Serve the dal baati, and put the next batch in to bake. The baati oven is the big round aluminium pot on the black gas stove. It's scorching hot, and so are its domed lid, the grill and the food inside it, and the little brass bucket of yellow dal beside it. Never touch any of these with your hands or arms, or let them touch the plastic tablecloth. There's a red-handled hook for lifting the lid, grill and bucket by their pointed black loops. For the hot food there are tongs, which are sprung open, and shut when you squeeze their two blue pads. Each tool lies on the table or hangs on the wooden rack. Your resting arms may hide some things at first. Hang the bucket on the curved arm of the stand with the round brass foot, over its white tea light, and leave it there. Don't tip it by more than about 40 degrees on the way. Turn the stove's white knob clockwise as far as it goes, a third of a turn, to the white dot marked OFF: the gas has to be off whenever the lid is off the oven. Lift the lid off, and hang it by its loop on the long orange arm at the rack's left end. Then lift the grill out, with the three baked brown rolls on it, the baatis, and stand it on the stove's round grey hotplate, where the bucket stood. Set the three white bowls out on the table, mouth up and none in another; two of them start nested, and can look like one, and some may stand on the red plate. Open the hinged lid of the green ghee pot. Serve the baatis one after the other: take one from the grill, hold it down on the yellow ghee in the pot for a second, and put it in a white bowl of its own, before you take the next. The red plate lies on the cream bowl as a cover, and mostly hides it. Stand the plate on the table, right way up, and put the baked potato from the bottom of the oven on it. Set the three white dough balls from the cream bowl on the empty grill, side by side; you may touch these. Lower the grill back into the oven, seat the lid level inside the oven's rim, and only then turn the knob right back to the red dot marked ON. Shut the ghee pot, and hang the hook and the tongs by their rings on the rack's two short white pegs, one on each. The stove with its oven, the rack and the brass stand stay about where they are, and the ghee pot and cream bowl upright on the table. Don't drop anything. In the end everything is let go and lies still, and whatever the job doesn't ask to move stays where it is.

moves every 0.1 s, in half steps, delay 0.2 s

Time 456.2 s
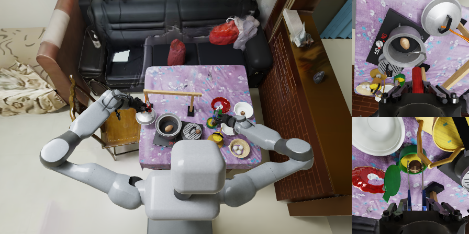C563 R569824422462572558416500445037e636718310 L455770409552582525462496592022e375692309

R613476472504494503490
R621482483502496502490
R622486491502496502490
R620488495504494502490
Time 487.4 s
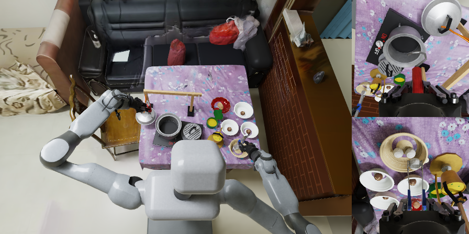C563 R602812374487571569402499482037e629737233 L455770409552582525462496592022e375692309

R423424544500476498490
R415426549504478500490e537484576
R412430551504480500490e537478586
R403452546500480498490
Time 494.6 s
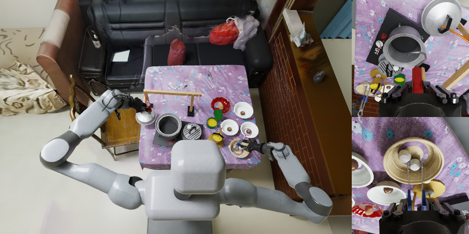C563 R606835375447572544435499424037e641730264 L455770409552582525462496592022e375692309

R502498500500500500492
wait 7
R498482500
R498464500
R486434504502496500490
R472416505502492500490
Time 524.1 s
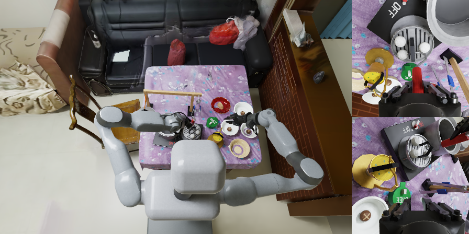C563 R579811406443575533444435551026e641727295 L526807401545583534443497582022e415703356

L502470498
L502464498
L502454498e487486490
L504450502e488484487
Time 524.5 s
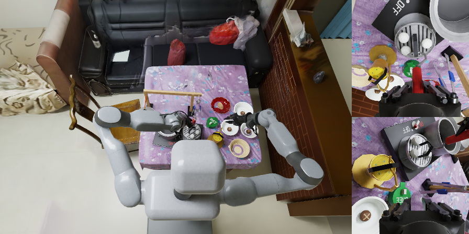C563 R579811406443575533444435551026e641727295 L526800400544583534443497582022e414699354

L504456502
L504474500
L504488500
hold
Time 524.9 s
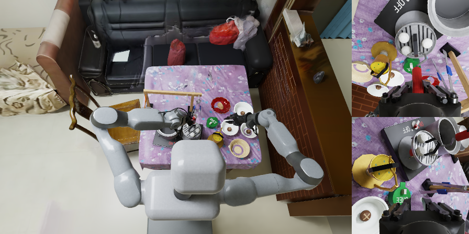C563 R579811406443575533444435551026e641727295 L526794401545582535443497582022e413697353

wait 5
L506488499500502500490
L512474497500506500490
L518454498502510500490
L520442500502514500490
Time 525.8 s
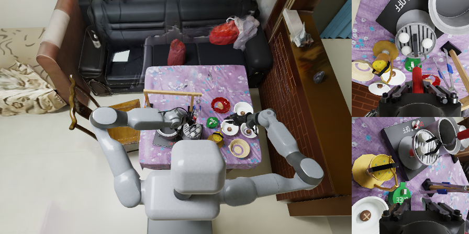C563 R579811406443575533444435551026e641727295 L528790399546583532445498584022e413694351

L509426505502518500490e499450474
L495416509502518500490e491442463
L456424519504516500490
L428440525502516500490
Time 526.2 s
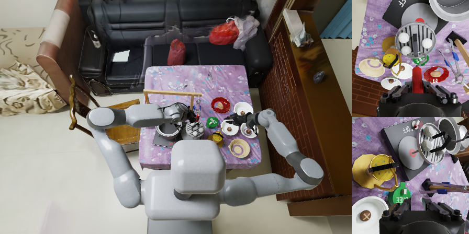C563 R579811406443575533444435551026e641727295 L530777398550582526456498590022e410688347

L416466524500510502490e454474449
L424480521500506500490e466472454
L430492519500506502490
L430498521500506500490
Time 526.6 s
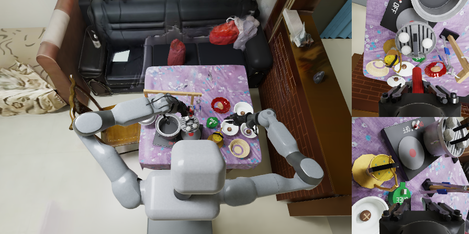C563 R579811406443575533444435551026e641727295 L515768401553582521467498594022e401684337

L428502519500506500490
L430504519500504500490e476492471
L432508520500506500490e483492474
L432514520500506502490
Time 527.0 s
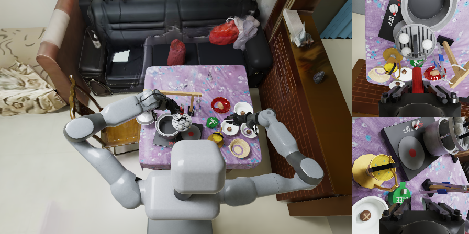C563 R579811406443575533444435551026e641727295 L503768404555582518471498596022e395683332

L436516520500504500490
L465508512
L471510512500502500490
L471512508
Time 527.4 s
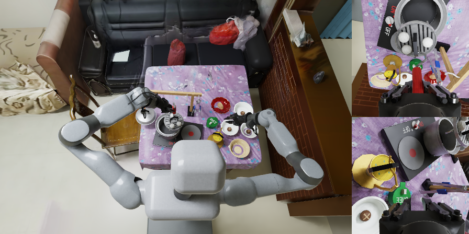C563 R579811406443575533444435551026e641727295 L492769406555582516476498597022e391684328

L465514512500502500490
L473512509
L477512509
L481510506498500502490
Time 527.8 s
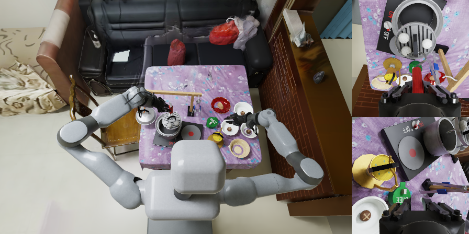C563 R579811406443575533444435551026e641727295 L488771407556581515479497598022e390685327

L482510504498502502490
L485510506
L483510506500502500490
L485510506
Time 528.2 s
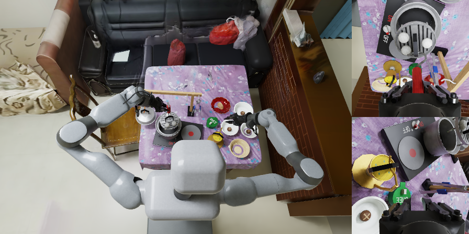C563 R579811406443575533444435551026e641727295 L485772408556582514480497598022e389686327

L489508505
L494506503
L496504502
L496504502
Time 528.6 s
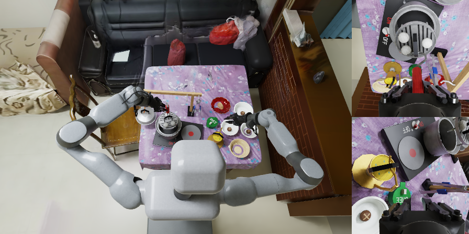C563 R579811406443575533444435551026e641727295 L483773409556582513481497598022e389686327

L496504500
L496504500
L496504500
L496504500
L496504500
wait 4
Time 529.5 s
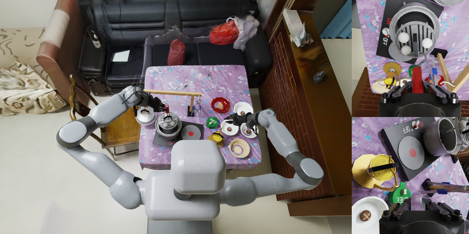C563 R579811406443575533444435551026e641727295 L483773409556582513481497598022e388687327

L500514500
L502528500500502500490
L502544500
L500552500
L500556498
L502556498
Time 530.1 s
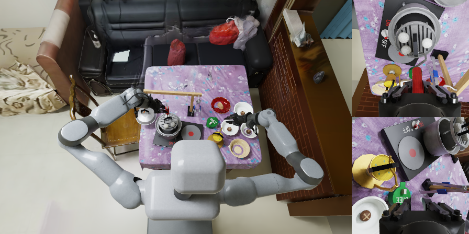C563 R579811406443575533444435551026e641727295 L483781409556582513482497598022e389689330

L503556496
L503556496
L502552496e498530516
L502548498e496530515
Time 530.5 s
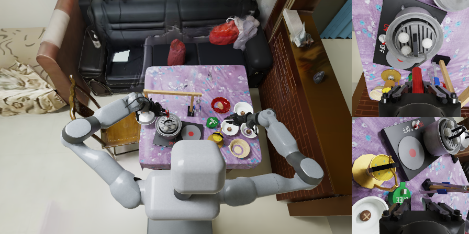C563 R579811406443575533444435551026e641727295 L483792409556582513482497598022e389694333

L502532500
L504522502
L504522502
L502526502
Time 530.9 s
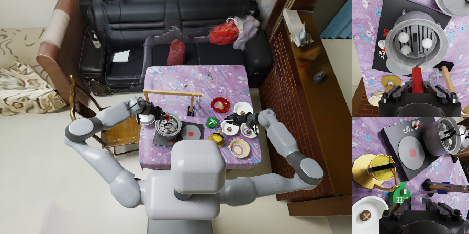C563 R579811406443575533444435551026e641727295 L483800409556582513482498598022e389698336

L499528510
L496530521
L493520529
L493508529
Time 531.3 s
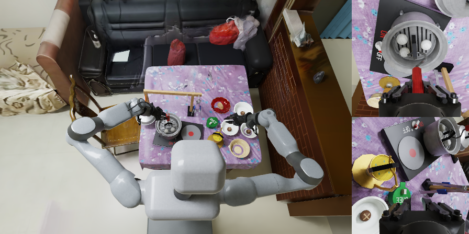C563 R579811406443575533444435551026e641727295 L482805411556582513482497598022e390700338

L495500529
L497500523
L499500512
L501500510
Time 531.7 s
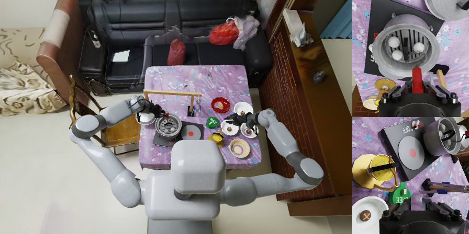C563 R579811406443575533444435551026e641727295 L481806416556582513482497598022e392702341

L501500510
L500500514
L500500514
L501500512
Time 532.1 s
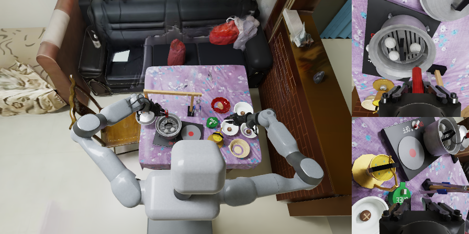C563 R579811406443575533444435551026e641727295 L480806419556582513482497598022e393702342

L503500506
L504500502
L506500499
L506500497
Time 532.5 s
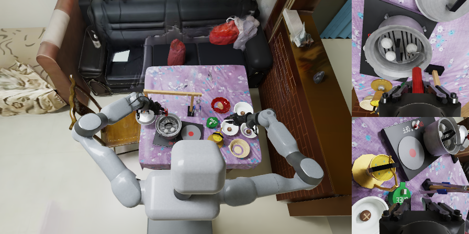C563 R579811406443575533444435551026e641727295 L480806421556582513481497598022e394702343

hold
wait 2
L486490502
L473478507
L444458521502496500490
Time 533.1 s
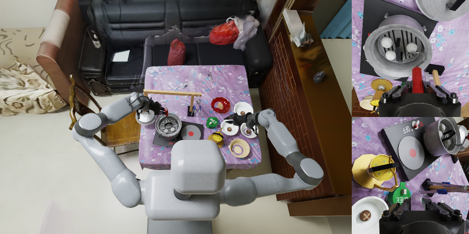C563 R579811406443575533444435551026e641727295 L480805420556582512482498598022e393702342

L424446525
L407440533
L402438538502496502490
L397442545502492502490
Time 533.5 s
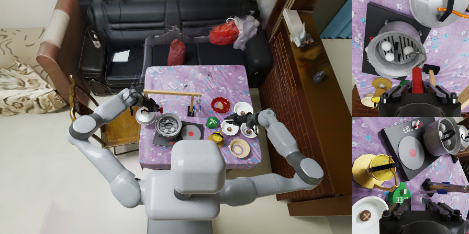C563 R579811406443575533444435551026e641727295 L467795424557581512482498598022e390700337

L397444549502494500490
L394458555500494500490
L389470564500492502490
L400506571500492502490e515542537
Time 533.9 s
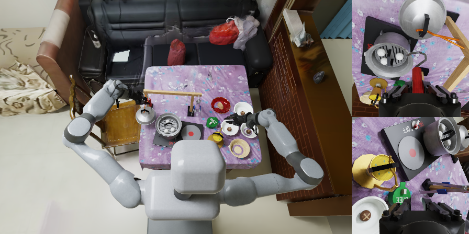C563 R579811406443575533444435551026e641727295 L445783434557581514478498598022e389701337

L411534577502494502490e526560551
L448570555
L482586532
L507574507
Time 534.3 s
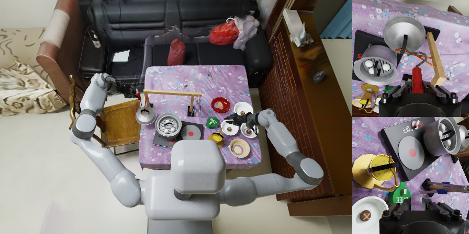C563 R579811406443575533444435551026e641727295 L431790445556581517476497597022e391708342

L514554496498502500490
L510522497
L504508500
hold
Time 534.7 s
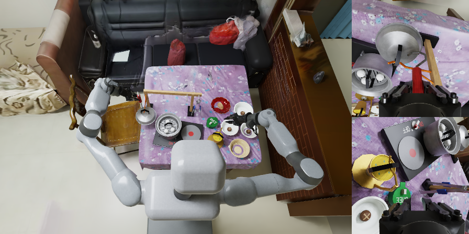C563 R579811406443575533444435551026e641727295 L433802445556582515477498597022e393713346

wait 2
L506500487
L511500473
L511502460500504502490
L511502456498510502490
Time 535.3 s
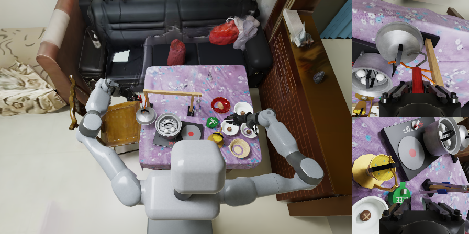C563 R579811406443575533444435551026e641727295 L434801443556582516477497597022e392712344

L510498463498522500490
L505496473500532500490
L500498484500532502490
L501496488500532502490
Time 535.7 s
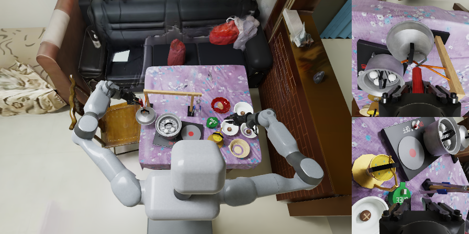C563 R579811406443575533444435551026e641727295 L436800436557582507492497600022e391711343

L499490492500524502490
L498486496500514502490
L498480500500506500490
L498478502
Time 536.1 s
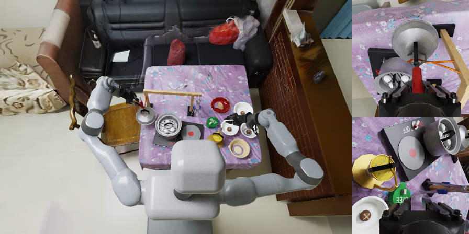C563 R579811406443575533444435551026e641727295 L437798433557582496510498599022e396713347

L498474502
L500472502
L500472500
L500470500
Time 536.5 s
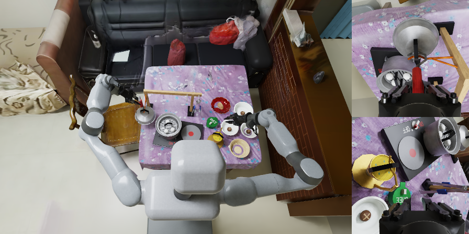C563 R579811406443575533444435551026e641727295 L437794433557582496510498599022e396712347

L499472490
L500476480e487466479
L496484468e482462472
L493492461
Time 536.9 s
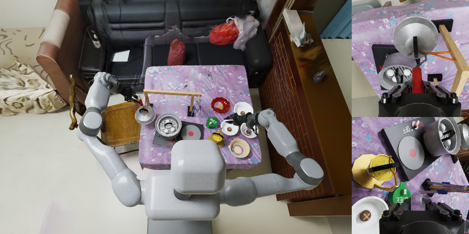C563 R579811406443575533444435551026e641727295 L437789432558582496510497599022e394708345

L495498460
L498498466
L501498472
L500500482
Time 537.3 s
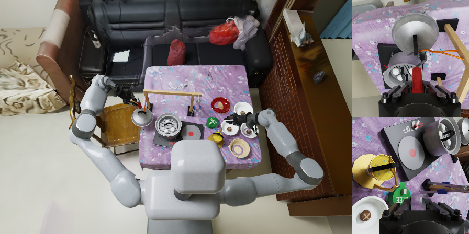C563 R579811406443575533444435551026e641727295 L436788424557582496510497599022e390703339

L498500484
L496500484
L496498484e497482488
L498498484e499480490
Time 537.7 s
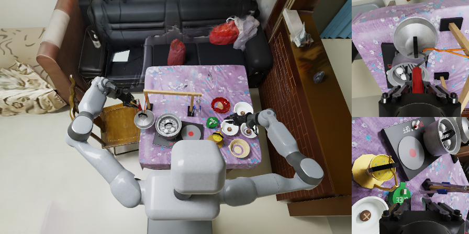C563 R579811406443575533444435551026e641727295 L436788421557582496510497599022e388701336

L498498484
L499500490
L498500496
hold
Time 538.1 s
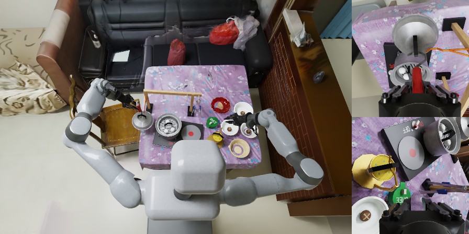C563 R579811406443575533444435551026e641727295 L436787419557582496510498599022e387699335

hold
hold
hold
hold
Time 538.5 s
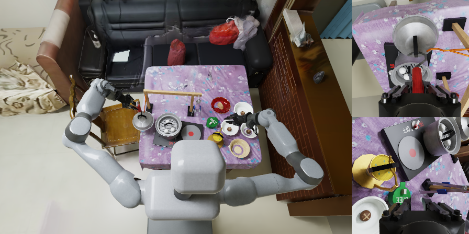C563 R579811406443575533444435551026e641727295 L436787419557582496510498599022e387699334

hold
L494500487
L491498475500498500490
L489492457500496500490
L489488445500494500490
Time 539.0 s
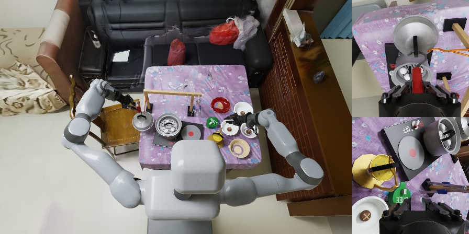C563 R579811406443575533444435551026e641727295 L434787416557582497510497600022e385698331

L500468436500494500490
L510452430500494500490
L540440449502494498490
L562440466502494498490
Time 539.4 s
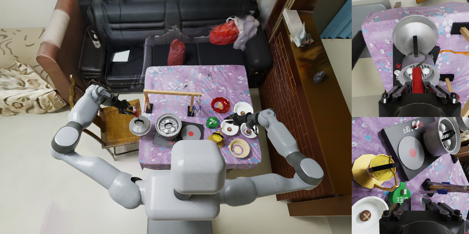C563 R579811406443575533444435551026e641727295 L432781404556583500504497600022e379695319

L575452485500496498490e510466487
L574466499500498500490e519470506
L559482503500498502490
L563486506500498500490
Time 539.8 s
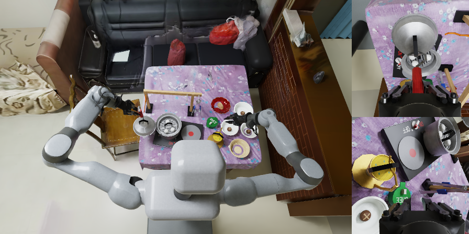C563 R579811406443575533444435551026e641727295 L445772401557582503499497600022e378690313

L568490510500496500490
L559492507
L559498507500498498490
L568502512500496498490
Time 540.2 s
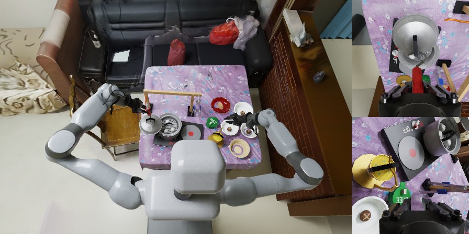C563 R579811406443575533444435551026e641727295 L457770403556582505496497600022e382686316

L553502506
L551504506500498500490
L554508512
L551506504
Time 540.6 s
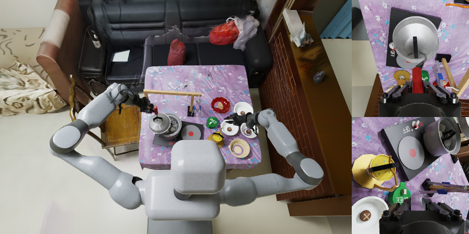C563 R579811406443575533444435551026e641727295 L469771406557582507492497600022e386684322

L539506505500498500490
L535506506
L532506502
L527504503500500500490
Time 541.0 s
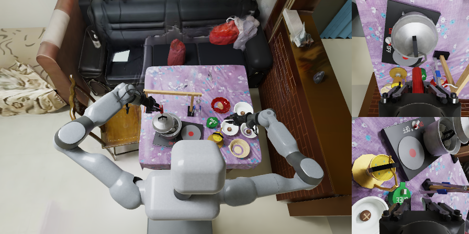C563 R579811406443575533444435551026e641727295 L476772408556582508491496600022e389683325

L521502504
L518502502e501508508
L516502502500498498490e499510508
L516502502
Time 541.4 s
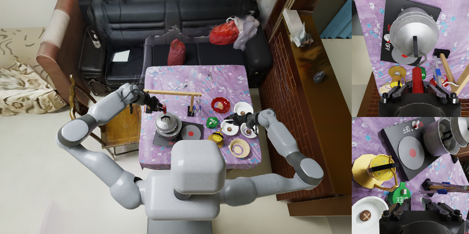C563 R579811406443575533444435551026e641727295 L480773408556583508491496600022e391683327

L518502502
L516502500
L510500501
L504498502
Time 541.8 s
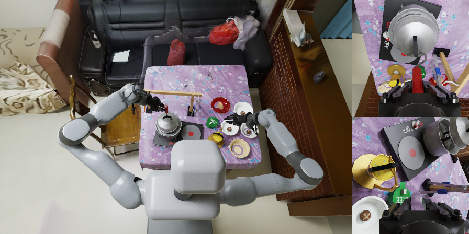C563 R579811406443575533444435551026e641727295 L482774409556582509490496599022e391684328

L504498502
L504498502
L504498500
L504496500
L502498502
L502498502
hold
hold
L504498500
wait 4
L502514500
L502530500
L500544498
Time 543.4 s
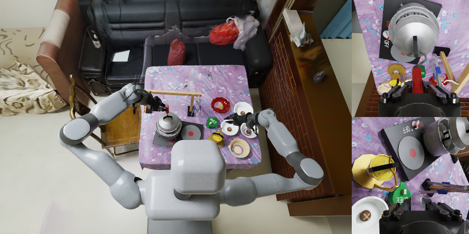C563 R579811406443575533444435551026e641727295 L483775409557582509490496599022e392685330

L498552496
L496546497
L498536496
L498530498
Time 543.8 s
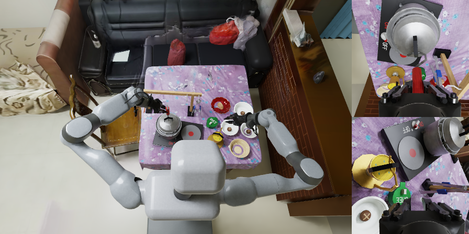C563 R579811406443575533444435551026e641727295 L483782409557582509490496599022e392687332

L498532498
L495534507
L492538515
L487526530
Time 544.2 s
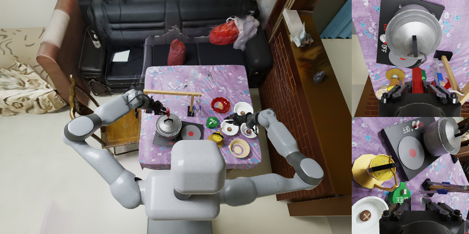C563 R579811406443575533444435551026e641727295 L484788409557581509490496599022e393690334

L488512534
L490504531
L493502525
L496504515
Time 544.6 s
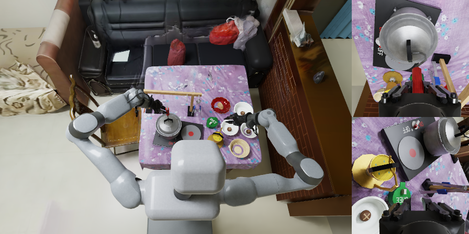C563 R579811406443575533444435551026e641727295 L482790416557582509490496599022e395692338

L495502511
L495502511
L496502515
L496504515
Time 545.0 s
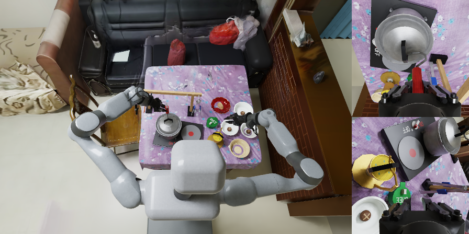C563 R579811406443575533444435551026e641727295 L482790418557582509490496599022e396692339

L496502515
L497502510
L498502504e496510502
L498504500e494510501
